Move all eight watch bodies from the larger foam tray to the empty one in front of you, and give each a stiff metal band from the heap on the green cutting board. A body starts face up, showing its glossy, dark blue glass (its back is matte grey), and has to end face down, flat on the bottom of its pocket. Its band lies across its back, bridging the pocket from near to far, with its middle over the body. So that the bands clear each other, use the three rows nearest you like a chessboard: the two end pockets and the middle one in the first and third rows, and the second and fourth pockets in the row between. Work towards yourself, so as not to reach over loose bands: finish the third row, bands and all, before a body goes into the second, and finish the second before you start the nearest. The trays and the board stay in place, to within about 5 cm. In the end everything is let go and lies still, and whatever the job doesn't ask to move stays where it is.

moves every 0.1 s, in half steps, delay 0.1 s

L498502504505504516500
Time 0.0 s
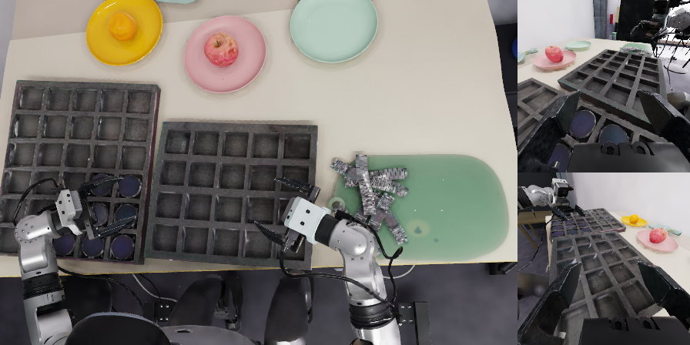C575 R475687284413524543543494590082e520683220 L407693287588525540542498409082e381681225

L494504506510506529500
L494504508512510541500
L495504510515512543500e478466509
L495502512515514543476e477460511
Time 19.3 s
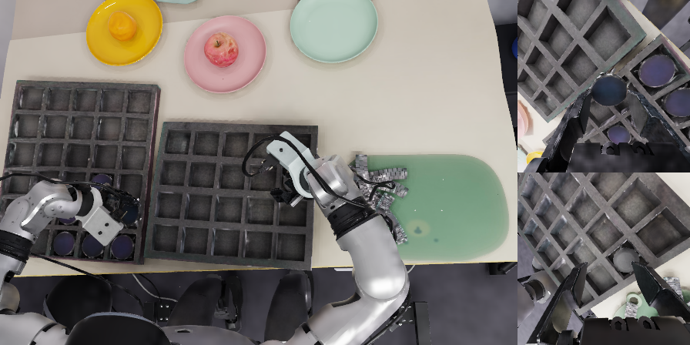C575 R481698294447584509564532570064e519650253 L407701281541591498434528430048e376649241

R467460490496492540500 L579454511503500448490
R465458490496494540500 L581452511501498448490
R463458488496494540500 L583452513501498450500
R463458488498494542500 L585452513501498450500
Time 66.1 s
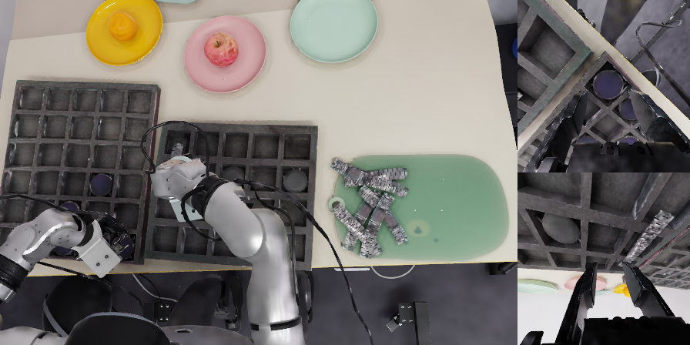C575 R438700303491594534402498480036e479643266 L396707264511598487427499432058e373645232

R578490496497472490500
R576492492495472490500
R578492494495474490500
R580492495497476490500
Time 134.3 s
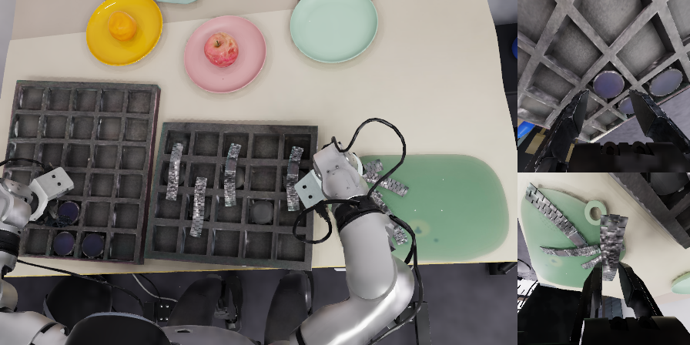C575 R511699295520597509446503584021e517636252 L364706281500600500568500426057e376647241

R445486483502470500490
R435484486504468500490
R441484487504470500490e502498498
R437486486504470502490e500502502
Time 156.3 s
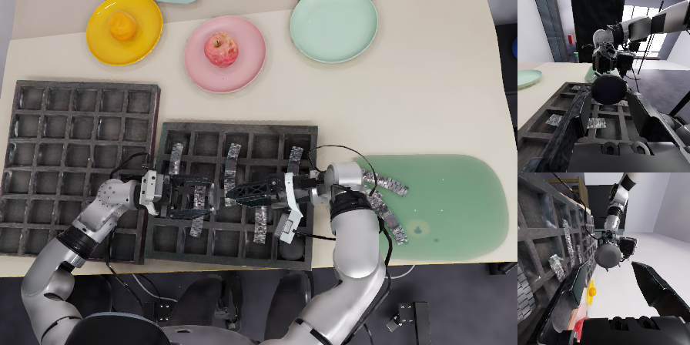C575 R459683285401502488498400502064e511660257 L453684285600504499500495400047e385670246

R504492508 L500484504508500496490
R502490506 L500484502506502496490
R502490508 L500486500
R502488508 L502484502
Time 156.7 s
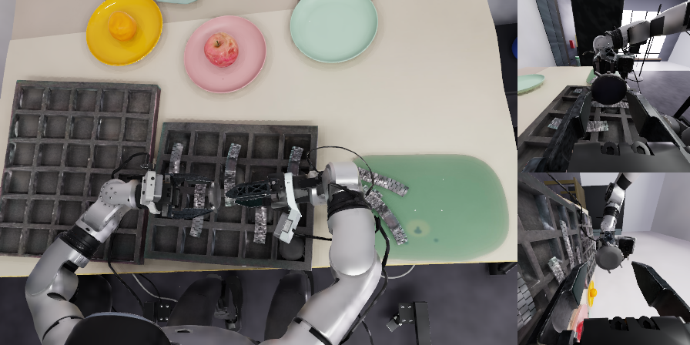C575 R460683285401502488498400503064e511660258 L452684286600503500500497400047e385671247

R502490508 L502486502
R500490506 L502490500
R500492504 L500494500
R500496502 L500496500
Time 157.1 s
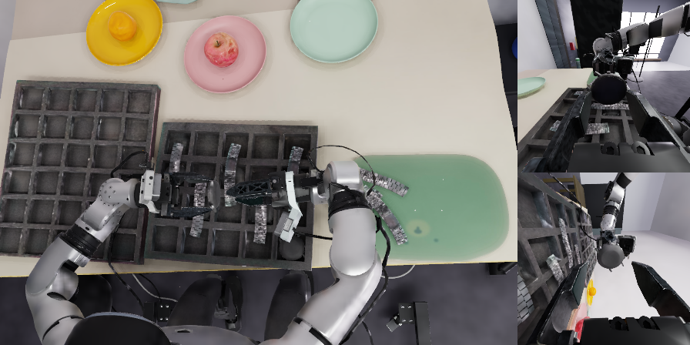C575 R460682285401501489498400502064e511660258 L453682286600501499499498400047e385671247

hold
hold
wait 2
R478496501
R456494505
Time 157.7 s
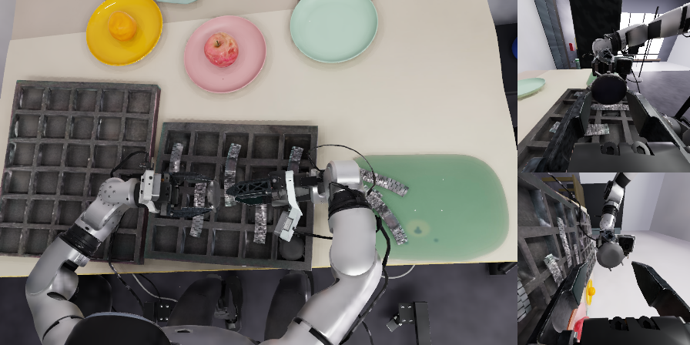C575 R459682286401502489498400502064e510660258 L453682286600501499499499400047e385671247

R452492503
R460494498
R476496499
R482498497
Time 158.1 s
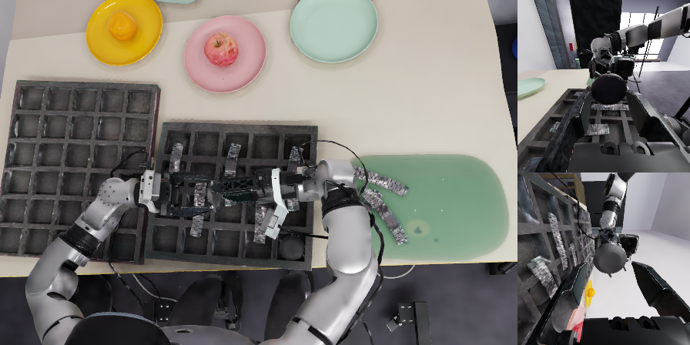C575 R453681287401502490498400501064e509661259 L453682286600501499499499400047e385671247

R488500497
R492500496
R494500496500498502472
R496502496500498502472
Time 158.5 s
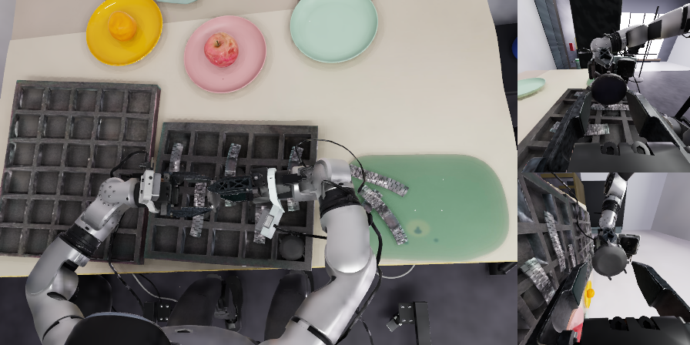C575 R452681287401502490498400501054e509661259 L453682286600501499499499400047e385671247

R496502496500498502483
R496500496498498502490
R496502496498498502490
R498502496498498500490
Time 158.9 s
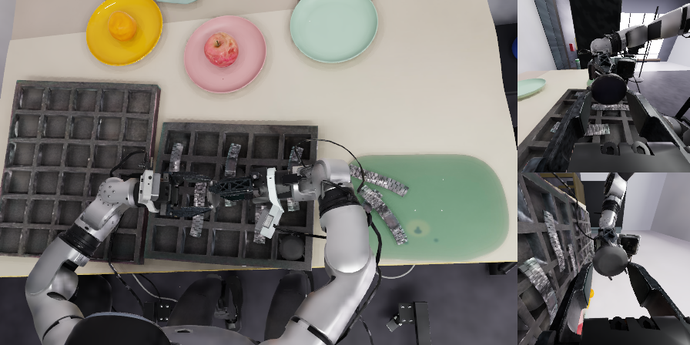C575 R452681287401502490498400501047e509661259 L452682286600501499499499400047e385671247

R498500496 L502502498498500500514
R498500496 L502500498498500500511
L502500498500500500507
hold
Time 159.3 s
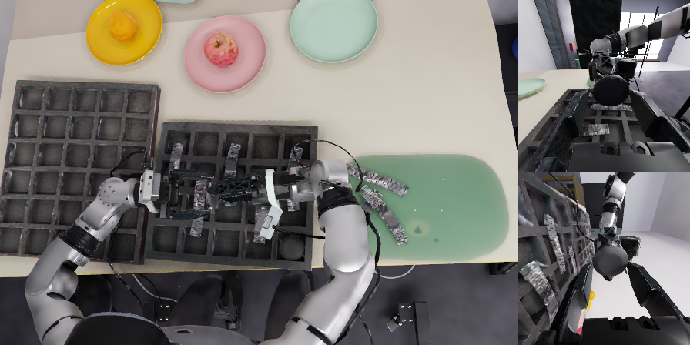C575 R451681286401501489498400502047e508661259 L453682286600501499499499400057e385671247

hold
hold
R510502501506502494490 L484502499496500508500
R518502501511502485490 L470504500493500514500
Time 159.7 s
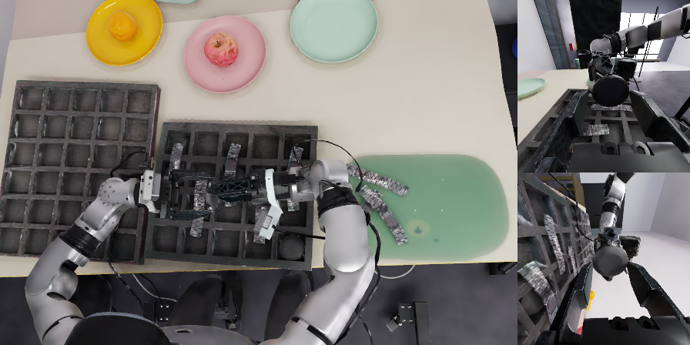C575 R452681286401502489497400501047e509660259 L452682286600502499499499400057e384670247

R516502497517502475490 L462506498488500527500
R508502494520500471490 L464504494482502533500
R502500492522500471490 L455508489478500539500
R497502490522498471490 L449514485476498539500
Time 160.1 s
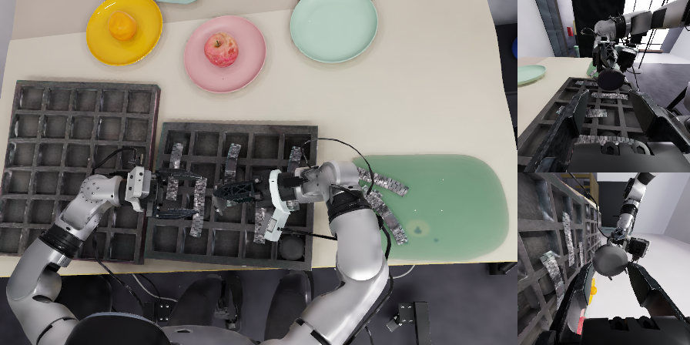C575 R455683285403523490478403490047e514656256 L443683285597524499502490401057e380662245

R497504488522498469490 L439516483478496541500
R495504486524498469490 L433516484478496541500
R497506484522498469490 L423518482478494541500
R495510482520496469490 L419520481480494539500
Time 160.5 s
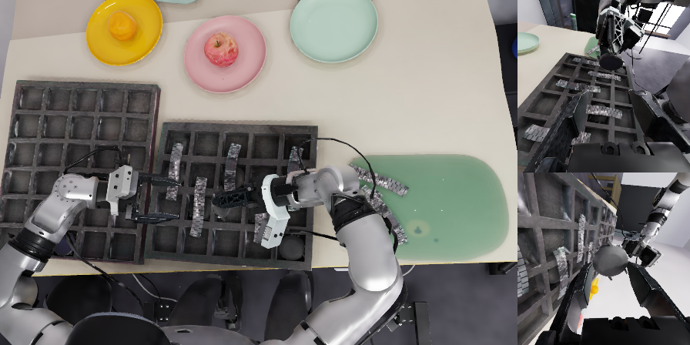C575 R455684282409541493462410479047e517653254 L433684283590544497507480402057e377655242

R495506488513498479490 L439516485486496529500
R495508488513498481490 L439514485488494527500
R497510488515498477490 L431516484486494531500
R497508488515496479490 L431514488488492529500
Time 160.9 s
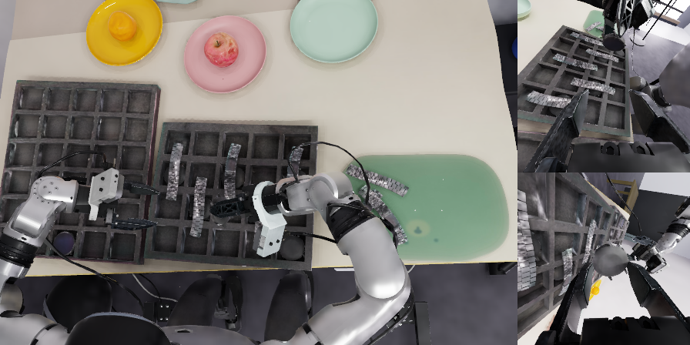C575 R454686279416554494450419471047e519650252 L422686279581559495513474404057e375650239

R497508488513496479490 L431516488488492529500
R497510488515496477490 L423518486488490531500
R497508488513498479490 L425516488490490529500
R497510488513498479490 L425516486490490529500
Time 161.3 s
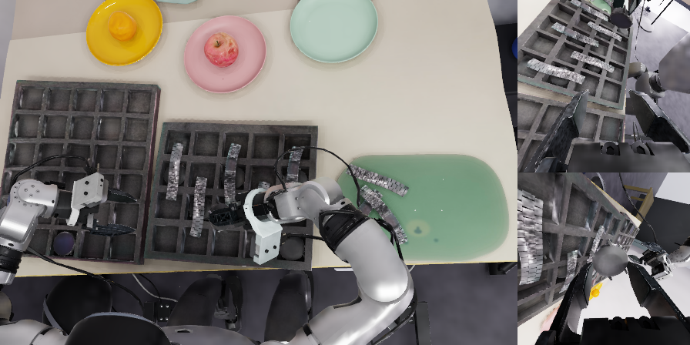C575 R454688277424565496441428463047e519648252 L411688276571571493520471407057e374646236

R497512488513496477490 L419516485490488533500
R497510488513496479490 L423514486492488531500
R497512488513496477490 L421516487492488531500
R495514486515496475490 L417518485490488533500
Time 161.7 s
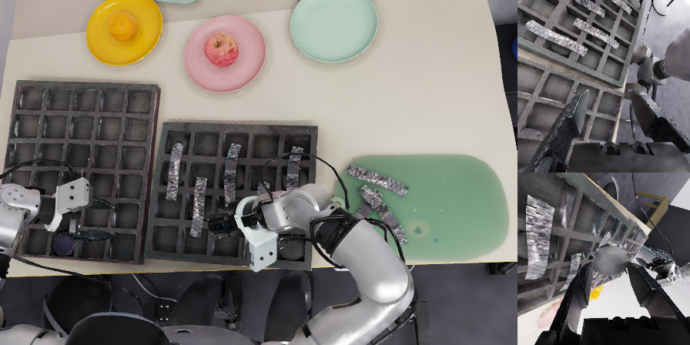C575 R454690274433574499433440456047e519646252 L399690274559581492529470409057e373644233

R495512488513496477490 L423516486492488531500
R495512486511494475490 L423516484492486533500
R497514486512494473490 L415516481492484537500
R497512490511496479490 L429514484492486531500
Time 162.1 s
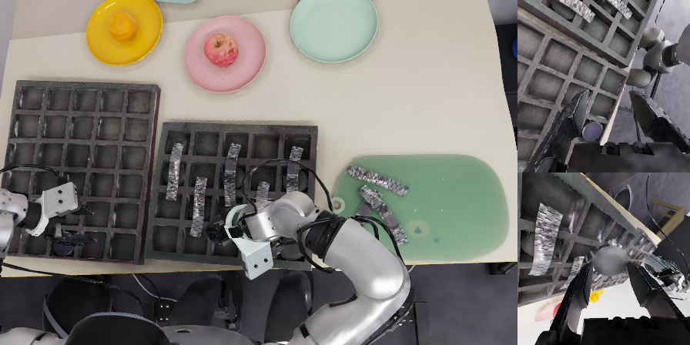C575 R453692271445584503427454449047e517644254 L387693271543590492540473412057e373643231

R499514490511496475490 L429516484492486533500
R497516490512494471490 L423518482492484537500
R495518486514490465490 L415520481493482545500
R499520488514492465490 L415520481493480546500
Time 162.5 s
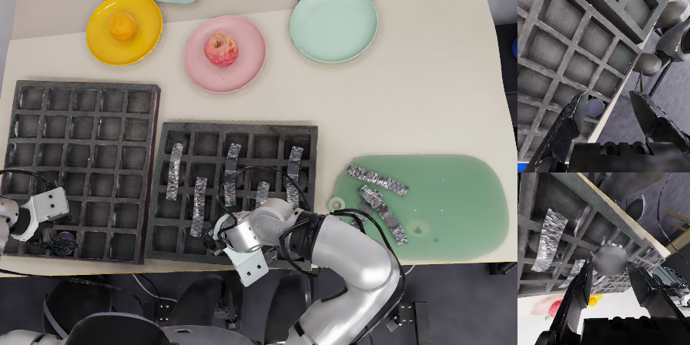C575 R452694269459591506424470442047e512643258 L376695269526596491550478416057e373642230

R502518492512492465490 L427520482493480548500
R504518496512492463490 L435518484495480548500
R504518500512492463490 L449516485495478548500
R506520502512492465490 L459514488497478548500
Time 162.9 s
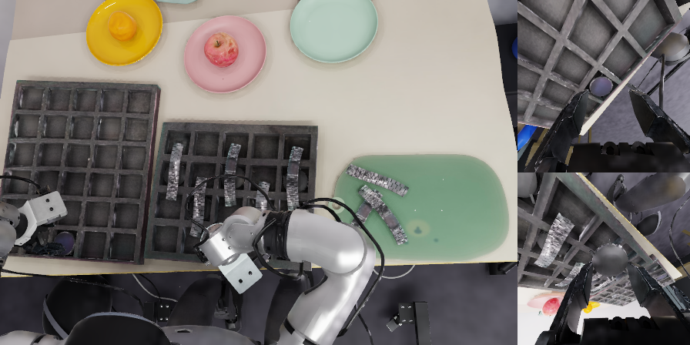C575 R451697266479597510425491434047e505641262 L367699266501599489561490422057e373642230

R506522508507498478490 L471520492498484534500
R504524508503502490490 L480522495499490520500
R505520510 L484520495498494508500
R502520508 L488520495498496506500
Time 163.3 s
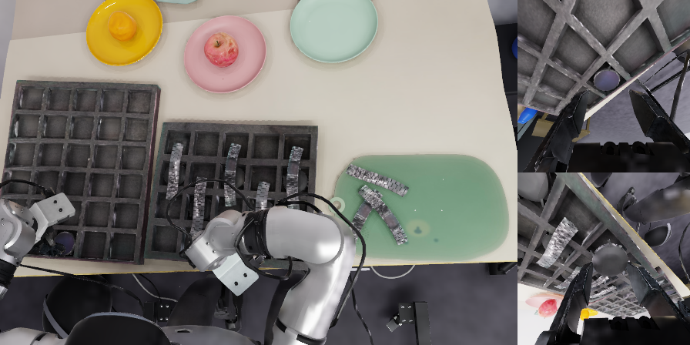C575 R452700266488599511425498433047e500641264 L365702266489599488566498425057e373644232

R500518508 L488518495498496504500
R500518508 L490518495
R498518506 L488518495498496504500
R500514508e500520502 L488514495
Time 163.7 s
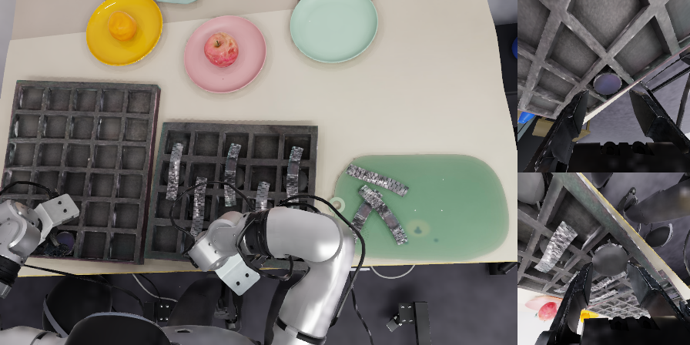C575 R452703266488599512425499434047e500644264 L365705266488599488566499425057e373645232

R498510508e502516502 L488508495
R498502508 L490504493
R496498508506498502490 L490504493
R498500508 L490502493
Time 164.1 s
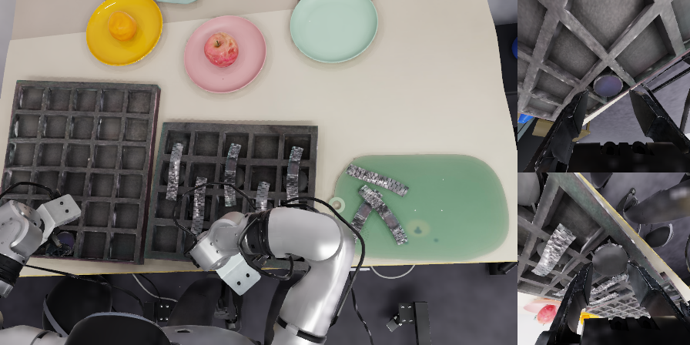C575 R452704266488599511425499434047e500645264 L365706266488598488566499425057e373645233

R498500508 L490500497
R500500506 L492500496
L494500498
hold
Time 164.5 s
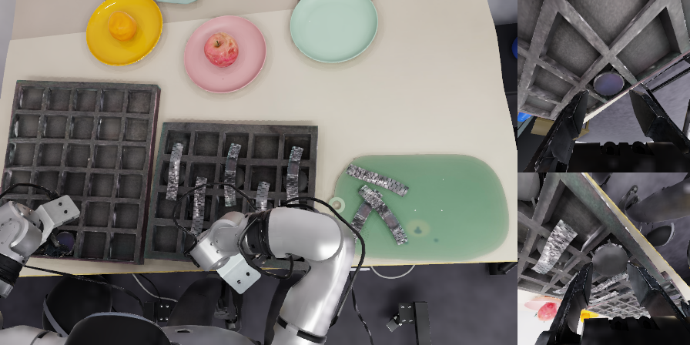C575 R452704267488598513425499433047e500645264 L363706265487598487567499426057e373645233

hold
hold
hold
R496504500 L500510498
R494506502 L498522496
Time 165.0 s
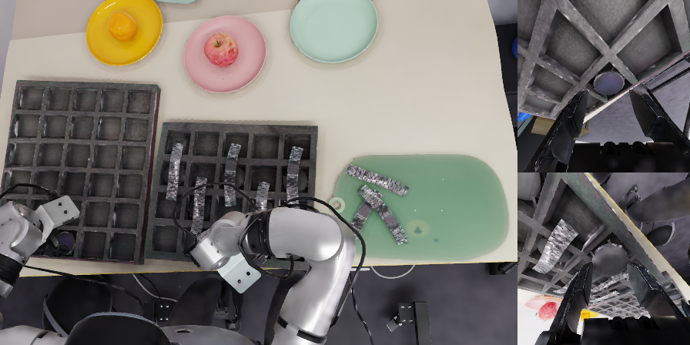C575 R452704267488598513425500433047e500646264 L363706265486598487567500426057e373646233

R494512502 L502526498
R496518502 L504524500
R498516492 L504518502
R499510484 L504516502
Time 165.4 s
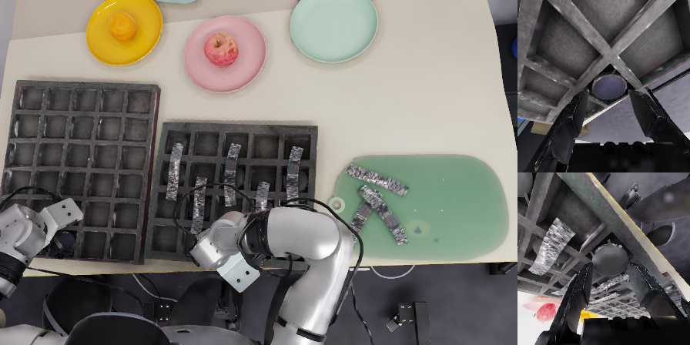C575 R451706267487598513425499433047e500647265 L363710265486598487567500426057e373647233

R501508488 L504510502
R501508490 L504508502
R502514494 L504504500
R502518494 L504504500
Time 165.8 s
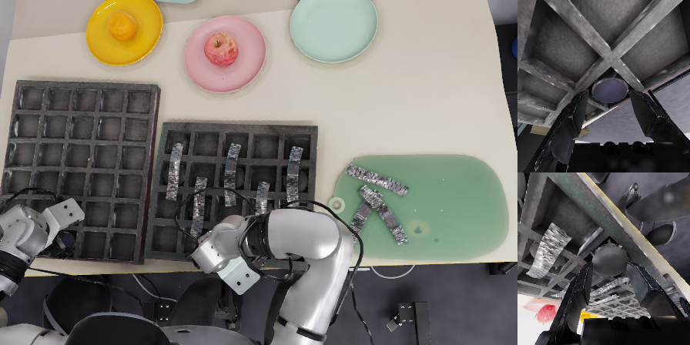C575 R452707266487598514425500434047e500648265 L363711265486598487567500426057e373647233

R502514494498500498514 L504504500500500498479
R502508494498500498509 L504504500500500498479
R500504494498500498505 L502502500500500498488
R500504496 L502502500500500498489
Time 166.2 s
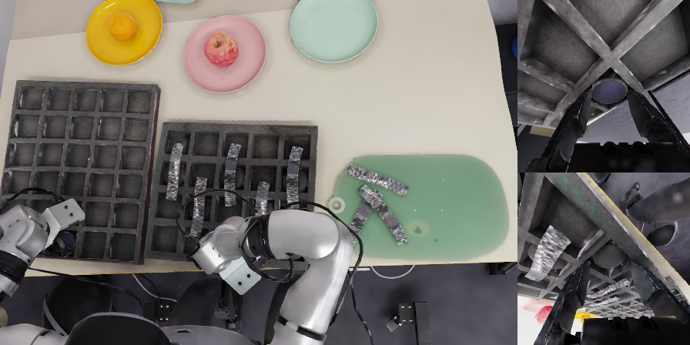C575 R452708266487598515425500434056e500649265 L363711265486598487567500426049e373648233

R500504496 L502502500500500500489
R502504496
R502486496496500502500 L502482500500500498490
R500468496496500504500 L502460500
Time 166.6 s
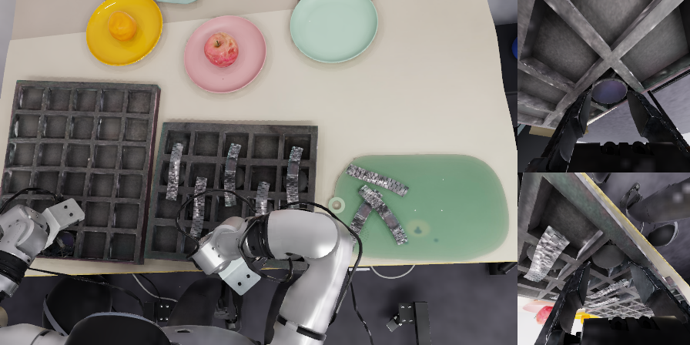C575 R452709266488598514424500435056e501649264 L363711265486598487568500426049e373647233

R500460500495504518500 L510454503501508482490
R496464502492508533500 L514462505502514470490
R500468506490512541509 L533468510506518460490
R498470508490508543509 L549468517507518455490
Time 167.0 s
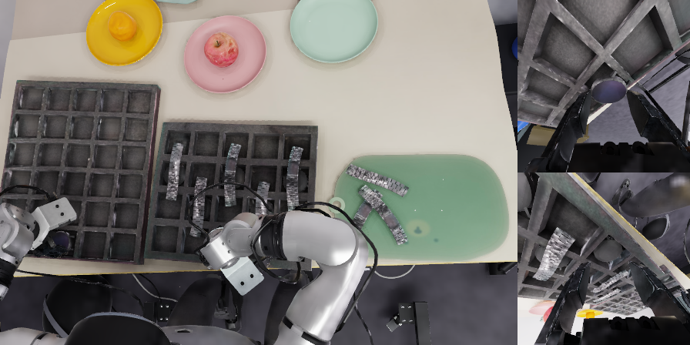C575 R453703267471595509421482441061e508647260 L367705265503599488561489422049e373644231

R501468516490508541506 L565466518507518455490
R501468518488506541500 L575464522507518455490
R501476514494504526500 L555472517506512470490
R503478516493504524500 L555474519506510474490
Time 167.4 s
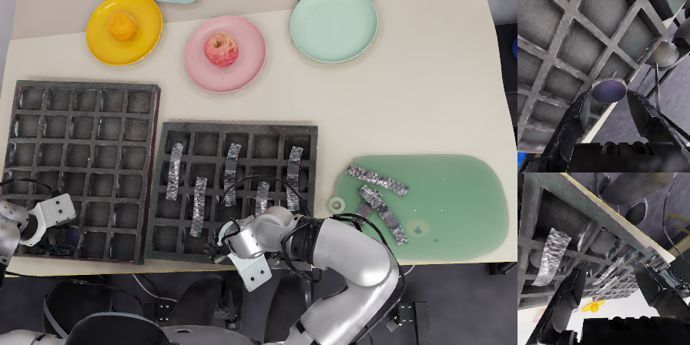C575 R454698268453588504424462447064e516647255 L377701268524596489550478416049e373643231

R505476516492506527500 L565472520508510471490
R509478520491508525500 L567472520508512471490
R507478520493506524500 L571472518508512469490
R507478522492506527500 L579472521508512469490
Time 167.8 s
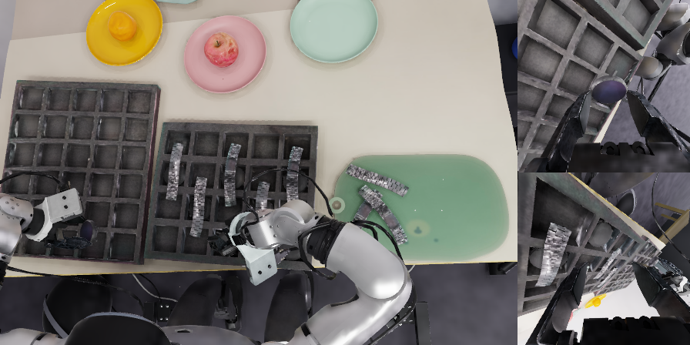C575 R454696270442581501429449452064e519647252 L386698270537593491543474413049e373644232

R511478523492506527500 L581470521510512469490
R511476523492506527500 L581468521510510469490
R511476521489506525500 L581468521510510469490
R513476523489506525500 L585468523512510469490
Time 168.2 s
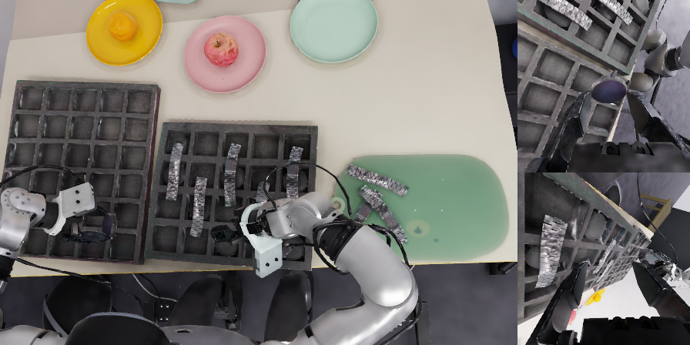C575 R456692274429570497437434460064e521648250 L401694274554584492531472409049e374645234

R513478523490506527500e504516496 L587468523512510469490
R513478525490506527500e504518496 L585468521512510469490
R511476525490506527500 L585468521512510469490
R509472524490504527500 L585466521514510469490
